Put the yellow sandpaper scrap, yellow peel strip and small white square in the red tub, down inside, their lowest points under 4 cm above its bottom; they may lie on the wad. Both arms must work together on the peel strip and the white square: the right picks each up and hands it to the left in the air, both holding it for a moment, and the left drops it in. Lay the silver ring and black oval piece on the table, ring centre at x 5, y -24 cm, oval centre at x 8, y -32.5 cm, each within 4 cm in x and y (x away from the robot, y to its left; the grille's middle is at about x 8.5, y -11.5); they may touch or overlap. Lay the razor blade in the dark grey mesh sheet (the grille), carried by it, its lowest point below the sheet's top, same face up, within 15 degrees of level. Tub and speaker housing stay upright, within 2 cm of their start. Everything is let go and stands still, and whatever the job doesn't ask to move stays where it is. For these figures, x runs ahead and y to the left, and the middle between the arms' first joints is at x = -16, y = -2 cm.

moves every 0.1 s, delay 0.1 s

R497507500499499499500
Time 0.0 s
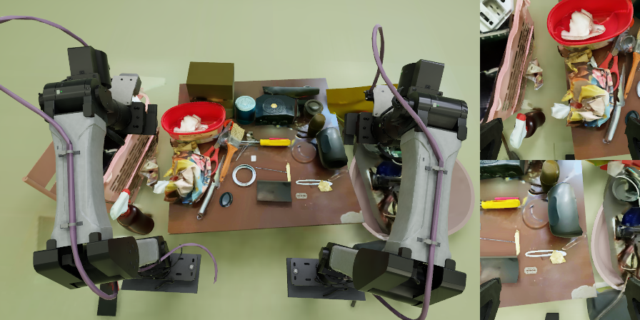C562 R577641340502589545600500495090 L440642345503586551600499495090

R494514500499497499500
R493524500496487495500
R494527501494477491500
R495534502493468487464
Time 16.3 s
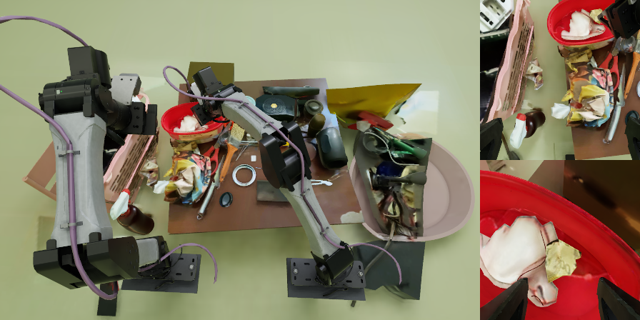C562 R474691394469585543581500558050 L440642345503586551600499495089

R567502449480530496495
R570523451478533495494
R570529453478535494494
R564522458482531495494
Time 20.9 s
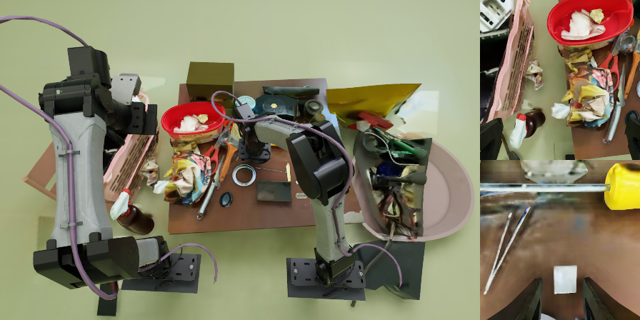C562 R515716365500599516600500497026 L440642345503586551600499495089

R502504497499499500494
R500504497499499501494
R500504497499499501494
R500504497499499501494
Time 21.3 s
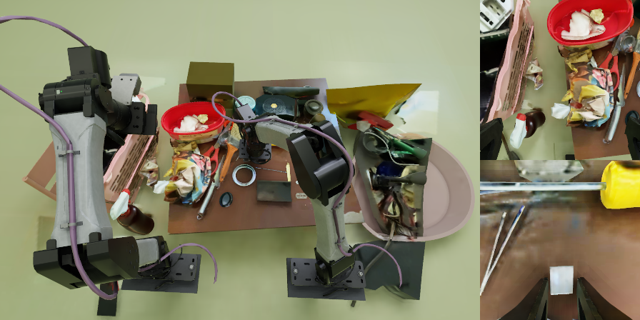C562 R515716365500599516600500497017 L440642345503586551600499495089

R500504497499499500494
R500504497499499500494
R500504497499499500494
R500504497499500500495
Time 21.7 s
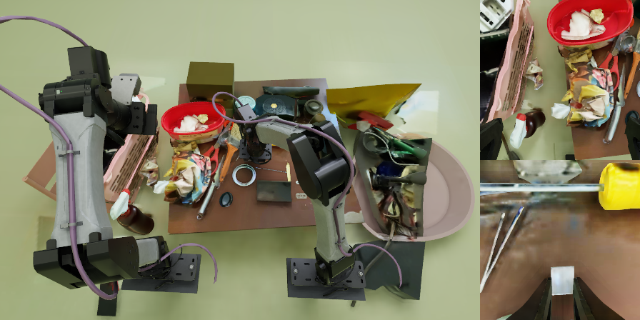C562 R515716365500599517600500498015 L440642345503586551600499495089

R500504497499500500495
R500504497498500500507
R500504497
R500504497
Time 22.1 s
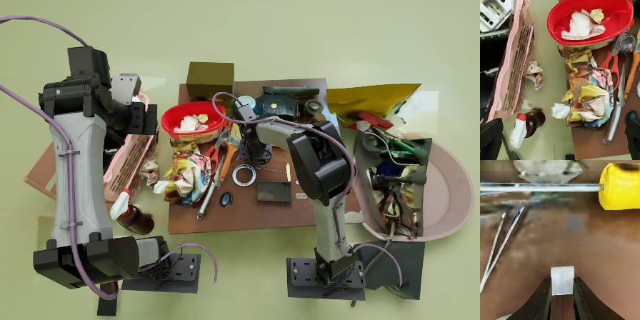C562 R515715365500599517600500498015 L440642345503586551600499495089

R500504497
R500504497
R500504497
R500504497
R500504497
R500504497
R500504497
R500504497
R500504497
R500504497
R499496499500500501500
R497489501502500502500
R497484503503500503500
R496479504504500503500
R497472500503500503500
R498465495502500502500
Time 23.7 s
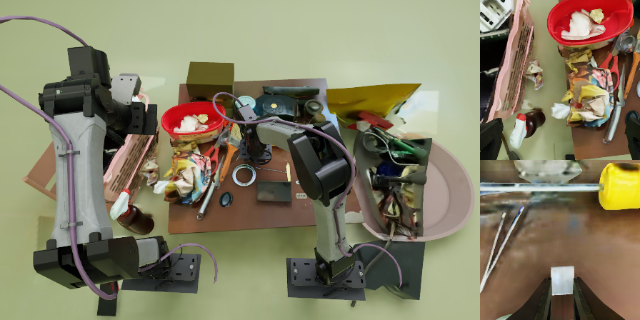C562 R515715364499599517600501498015 L440642345503586551600499495089

R498459495503489504500
R497457497503479507500
R496458499503468509500 L508504502499501496500
R496459501503462511500 L515507505498503493500
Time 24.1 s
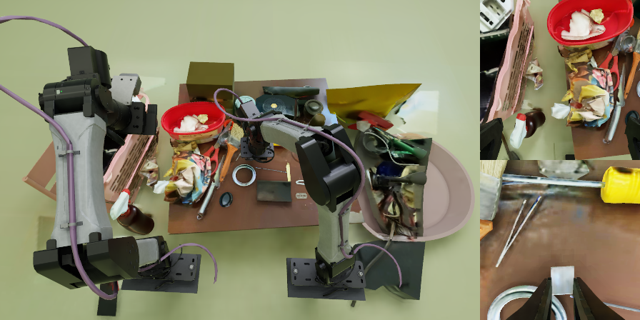C562 R515707364492598518599506512015 L440642345503586551600499495089

R495459500503458511500 L536518511494506483500
R491457499503456512500 L554528517491509474500
R488453501505454514500 L568535522488511466500
R486449503506454515500 L575536523487511462500
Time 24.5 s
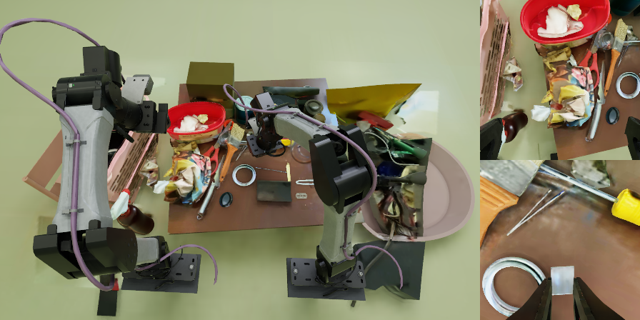C562 R515700364475596510584517552015 L455651350527588539596476487089

R487450501511455516500 L578532524486510460500
R488454498515457517500 L580530524485509459500
R489458495518458518500 L580527524482509460460
R489454496521459519500 L580526523480508460460
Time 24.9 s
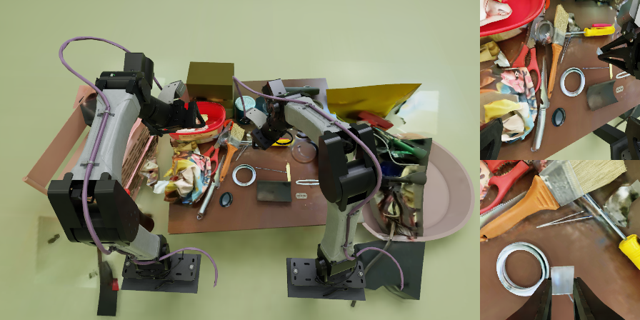C562 R514692364458591507555519581015 L478664357560578519580442487060

R489452496522460520500 L574522520480508463460
R488452496522460520500 L567515518482507466470
R488455496520464518500 L553506513488504473480
R488455497519468517500 L544500510493503480494
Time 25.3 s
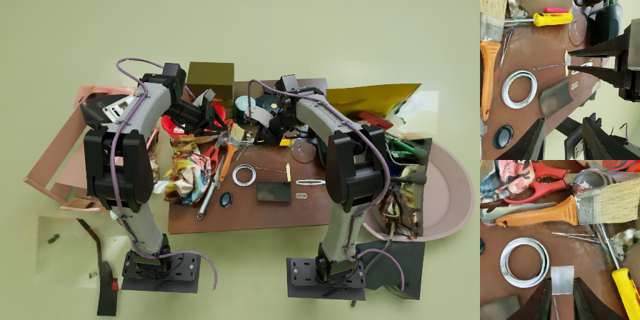C562 R513686363445583505526511596015 L496673361578563502563422496021

R489461498515476514500 L533496505497501486500
R490469496510482511500 L526500502497501491500
R492476496506489508500 L516503500496500494500
R493480497503493506500 L509504498496500495500
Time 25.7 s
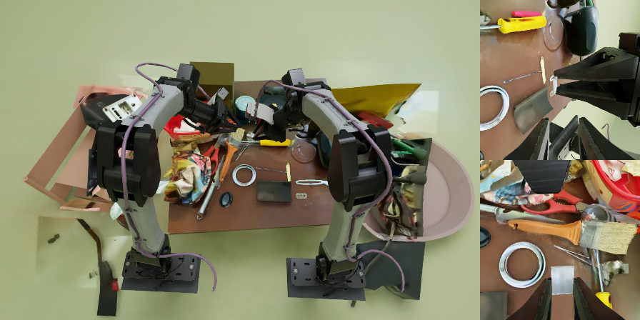C562 R512680363437577504506500600015 L504672363583556501556417495020

R494482498501496505500 L505504497496500496500
R495483499501497505500 L504503496496501497500
R495483500500498504500 L504502496496501497500
R496487499500499504500 L504502495496501497500
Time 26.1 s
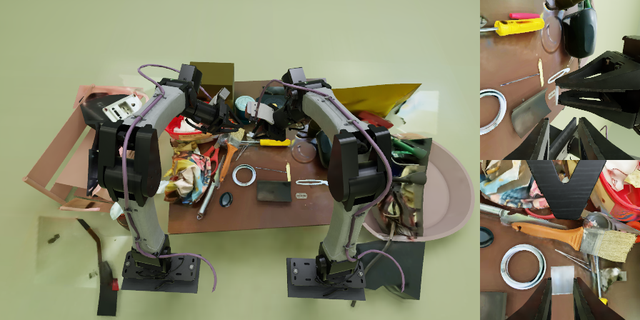C562 R511677363434575503503499600015 L504672363584554501554416496020

R497491499 L503502496496501497500
R498497498 L502502496497501498500
R500498499 L502502497
L501501497
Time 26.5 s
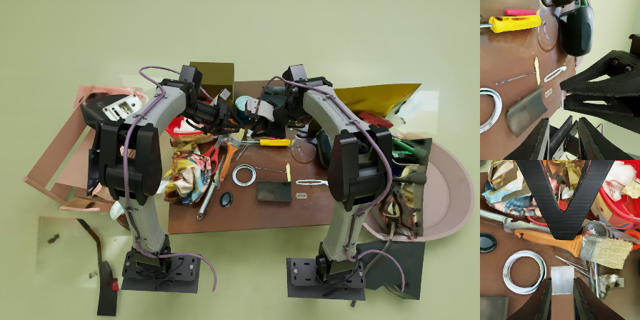C562 R510676362433574502502499600015 L505673363585553500552415497020

L500501498
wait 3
L504503500
L509505500
L512507500
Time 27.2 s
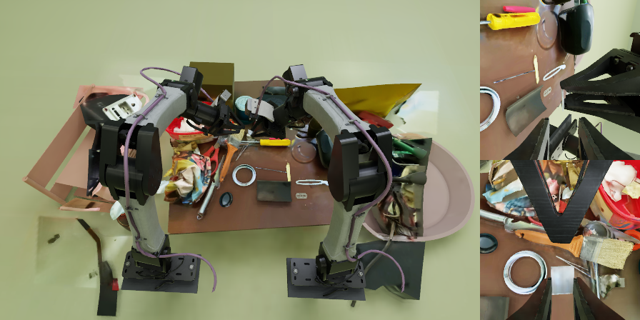C562 R511676362433574502502499600015 L507674361585552498552415498020

L514507503
L511506505
L509506507
L506505507502498501494
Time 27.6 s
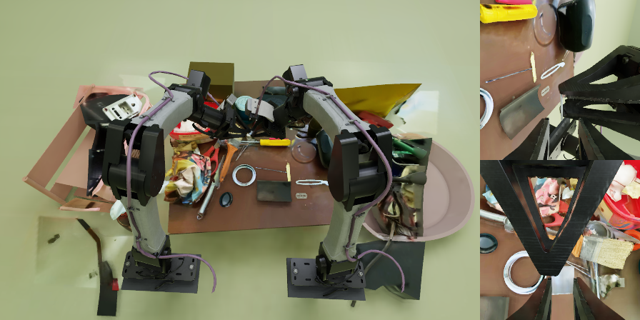C562 R511676362433574502502499600015 L510676361585552497552414499019

L505504507502498501494
L502503506502498501500
L501502506502498502500
L500502505502499502494
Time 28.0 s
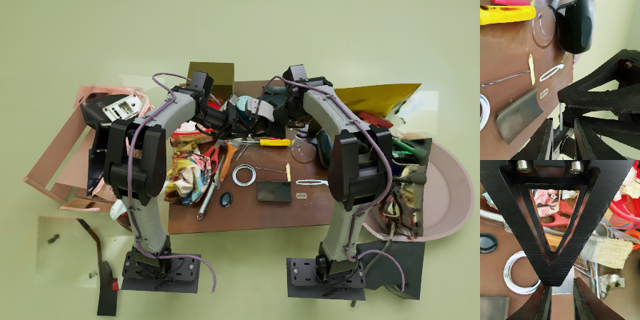C562 R511676362433574502502499600015 L511676361586551497551414499015

L500501505503499502494
L500501505503499502500
L499501505503499502500
L499501505502499502500
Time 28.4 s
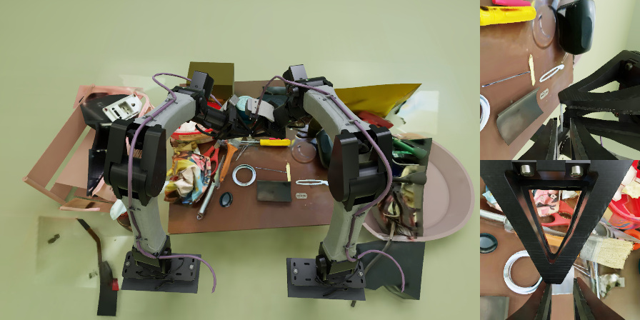C562 R511676362433574502502499600015 L511676361585552498552415499009

L499501503
L500500502501499501491
L500499502501500500491
hold
